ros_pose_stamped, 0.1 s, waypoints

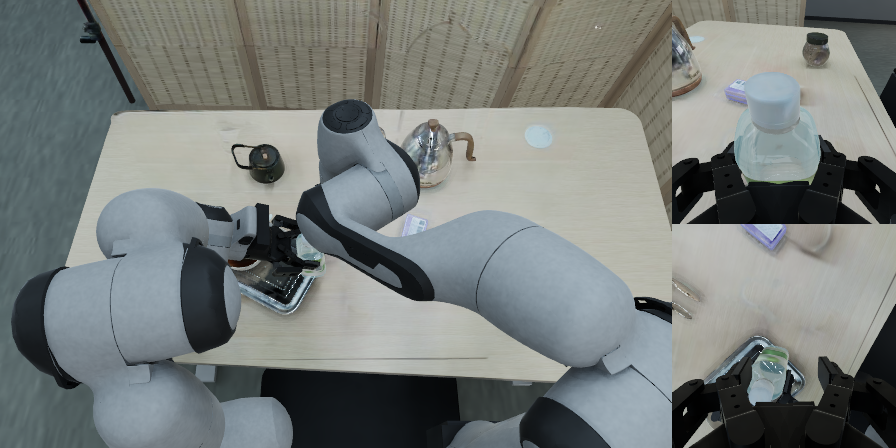R 402 44 270, -1 -1 -100, -93 -36 1, 60. L 403 117 136, 6 -88 -48, -100 -9 3, 56. Camera -32 53 1140, 45 1 -89, 2 -100 0
right_pose: {position: {x: 0.4021, y: 0.0442, z: 0.2699}, orientation: {x: 0.824, y: -0.566, z: -0.001, w: 0.006}}
right_gripper: {position: 0.0598}
left_pose: {position: {x: 0.4029, y: 0.1166, z: 0.1359}, orientation: {x: 0.641, y: -0.574, z: 0.366, w: 0.355}}
left_gripper: {position: 0.0563}

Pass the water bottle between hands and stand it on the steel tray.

right_pose: {position: {x: 0.3883, y: -0.0288, z: 0.2723}, orientation: {x: 0.826, y: -0.563, z: 0.002, w: 0.002}}
right_gripper: {position: 0.0603}
left_pose: {position: {x: 0.4072, y: 0.1789, z: 0.1281}, orientation: {x: 0.637, y: -0.573, z: 0.370, w: 0.358}}
left_gripper: {position: 0.0169}
